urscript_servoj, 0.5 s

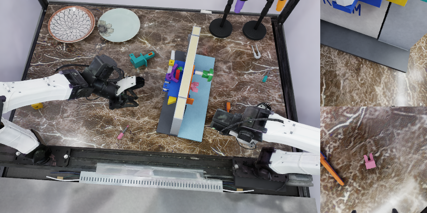R joints 68 64 41 -76 30 107, 126 -326 107, 38 -32 -87, -65 -76 0, 30. L joints -46 88 50 -14 30 19, 198 71 118, 0 -75 -67, -98 -15 16, 28. Camera -156 -26 926, 39 1 -92, 6 -100 2
servoj([1.1824, 1.1088, 0.7220, -1.3227, 0.5179, 1.8642]) # right
rq_move(174) # right
servoj([-0.8041, 1.5300, 0.8732, -0.2388, 0.5323, 0.3401]) # left
rq_move(177) # left

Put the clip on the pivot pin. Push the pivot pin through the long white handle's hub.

rq_move(172) # right
servoj([-0.9043, 1.5163, 1.0246, -0.6400, 0.3729, 0.0022]) # left
rq_move(180) # left
